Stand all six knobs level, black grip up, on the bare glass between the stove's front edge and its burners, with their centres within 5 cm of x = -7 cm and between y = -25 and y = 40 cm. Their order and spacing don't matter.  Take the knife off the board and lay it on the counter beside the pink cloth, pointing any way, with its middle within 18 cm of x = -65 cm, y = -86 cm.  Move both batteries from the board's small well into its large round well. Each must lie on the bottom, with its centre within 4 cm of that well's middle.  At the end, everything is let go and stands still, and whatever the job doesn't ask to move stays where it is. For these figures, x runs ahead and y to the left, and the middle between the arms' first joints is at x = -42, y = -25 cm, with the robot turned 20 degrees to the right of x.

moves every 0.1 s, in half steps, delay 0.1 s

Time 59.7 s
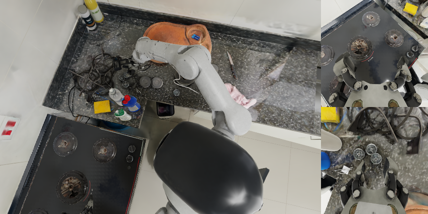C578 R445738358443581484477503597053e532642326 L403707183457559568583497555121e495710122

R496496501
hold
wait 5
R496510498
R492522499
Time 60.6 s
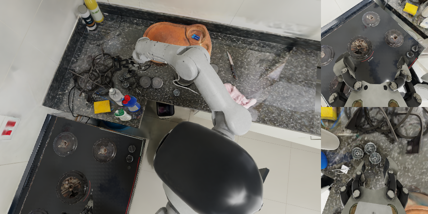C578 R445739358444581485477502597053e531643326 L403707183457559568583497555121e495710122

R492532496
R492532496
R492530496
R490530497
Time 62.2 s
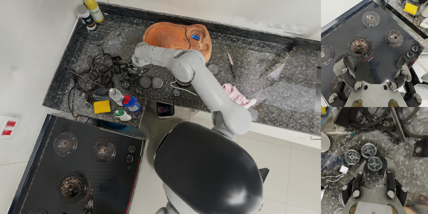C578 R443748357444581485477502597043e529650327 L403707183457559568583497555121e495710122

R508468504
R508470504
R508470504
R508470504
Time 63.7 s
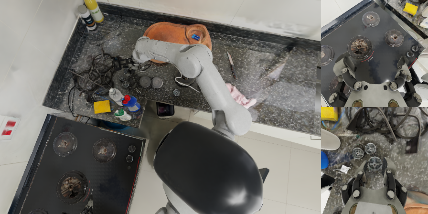C578 R445737357443581485478503597043e536641329 L403707183457559568583497555121e495710122

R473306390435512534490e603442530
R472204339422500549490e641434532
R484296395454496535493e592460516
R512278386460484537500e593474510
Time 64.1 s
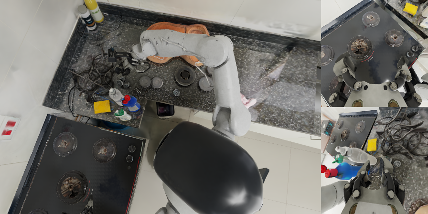C578 R441698335426553458477539589027e554633334 L403707183457559568583497555121e495710122

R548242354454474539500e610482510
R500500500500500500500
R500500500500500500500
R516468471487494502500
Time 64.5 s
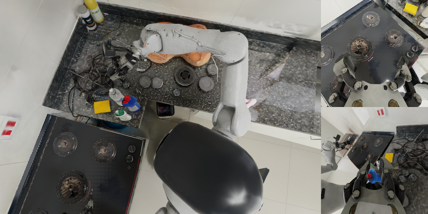C578 R443674322424536446466549580026e565630335 L403707183457559568583497555121e495710122

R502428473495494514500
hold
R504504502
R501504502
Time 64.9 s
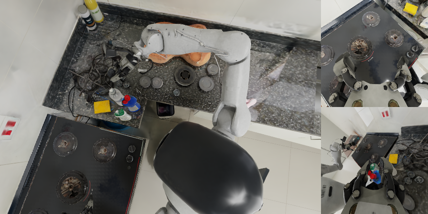C578 R444667318424531443462551577026e567630335 L403707183457559568583497555121e495710122

R501504502
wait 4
R500500500500500500528
R500500500500500500528
R500500500500500500517
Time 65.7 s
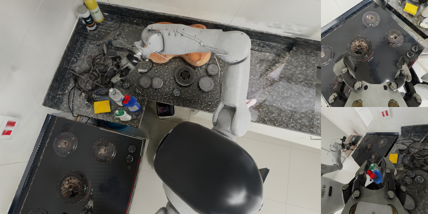C578 R444667318424531443462551578044e567630335 L403707183457559568583497555121e495710122

hold
hold
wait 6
R487540520508510487500e483486490
R471618574532534459500e447458462
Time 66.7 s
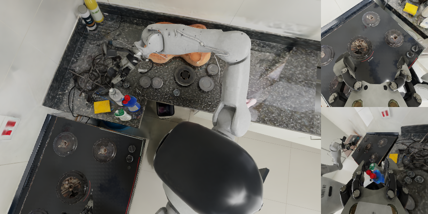C578 R444669319424533444464551579053e565629334 L403707183457559568583497555121e495710122

R476650631554550445500e420438437
R496602625552540459500e434450442
R501534564525518484500e470476470
R499500516506504498500
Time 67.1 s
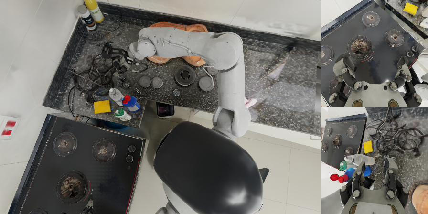C578 R441693340428567480501530595053e555621326 L403707183457559568583497555121e495710122

R498496501
R497496500
hold
hold
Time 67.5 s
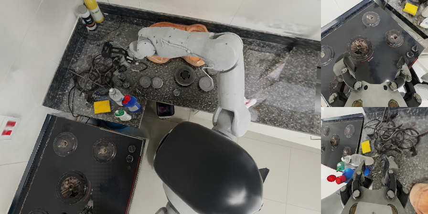C578 R441693341429567481503529596053e553620324 L403707183457559568583497555121e495710122

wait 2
R497528500502504493500e484502495
R494602499512512479500e444510482
R503684498522518463500e402524466
R523724490529518456500e384540455
R539704488530514460500e392548453
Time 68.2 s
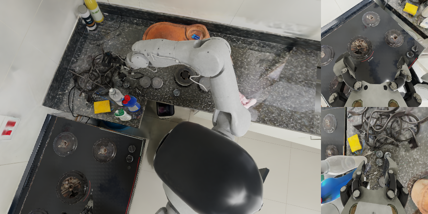C578 R440716342439580498517515597053e542623320 L403707183457559568583497555121e495710122

R533636488521506472500e429538466
R518558491508500487500e471518484
R504512499
hold
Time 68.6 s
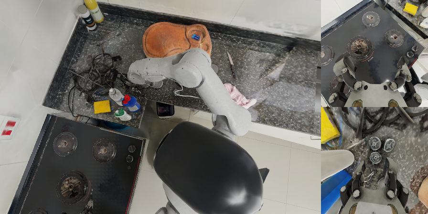C578 R445739340453588510523501597053e528629314 L403707183457559568583497555121e495710122

hold
hold
R497512502
R494524502
R496532501
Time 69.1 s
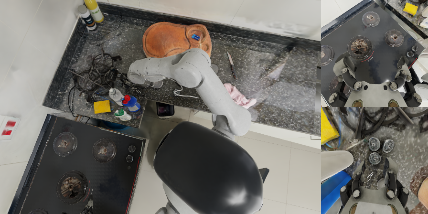C578 R445740341453588510523501597053e528630314 L403707183457559568583497555121e495710122

R496532501
R496532501
R496532501
R496530501
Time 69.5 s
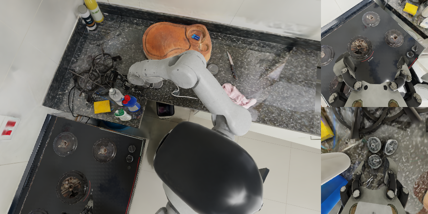C578 R443746341453588510523501597053e525634315 L403707183457559568583497555121e495710122

R497518500
R500508500
hold
R500502500502500499472
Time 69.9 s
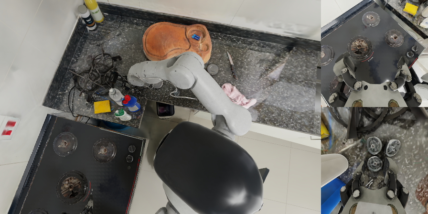C578 R443749341453588510523501597053e524636315 L403707183457559568583497555121e495710122

R500502500502500499472
R502502499500500500483
R503502500500500500484
R503502500500500500484
R504490499
R506478498
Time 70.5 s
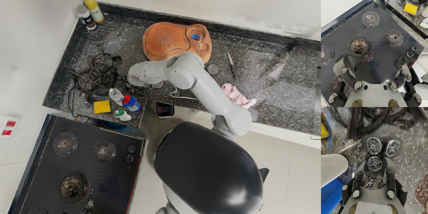C578 R443749341453588511523500597043e524636315 L403707183457559568583497555121e495710122

R507468500
R506468501
R506468501
R506468498
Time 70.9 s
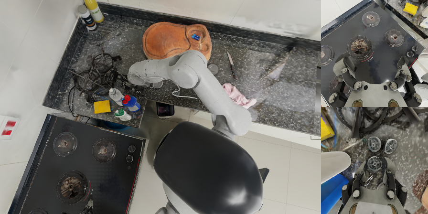C578 R444744341453588511523500597043e526632315 L403707183457559568583497555121e495710122

R506468498
R504472499
R502484499
R502494499
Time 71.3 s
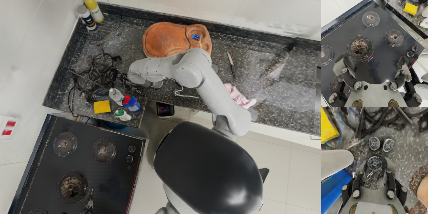C578 R445738341453588511523500597043e529628314 L403707183457559568583497555121e495710122

hold
hold
hold
R499486498497500502490
R498474501492500503490
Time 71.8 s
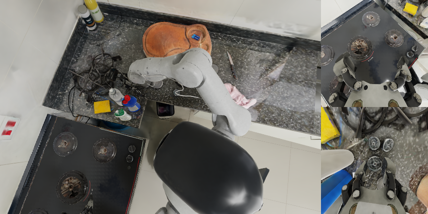C578 R446738341453588510523501597043e529628314 L403707183457559568583497555121e495710122

R498468501491500504490
R497466502492502506490
R497468502492502506490
R498470501491500504490
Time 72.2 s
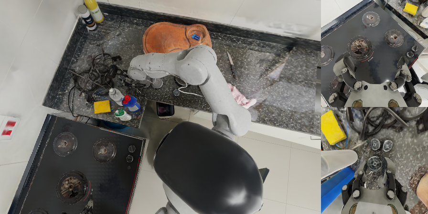C578 R445732341450587505523507597043e533625316 L403707183457559568583497555121e495710122

R498468501491500504490
R497468502492500506490
R497468502492500506490
R498470504492502506490
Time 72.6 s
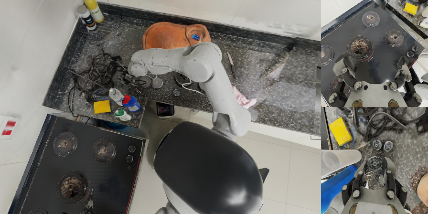C578 R446726340448585499522514596043e536624317 L403707183457559568583497555121e495710122

R496466505492502506490
R497466502492500506490
R497466502492500506490
R497468502492500506490
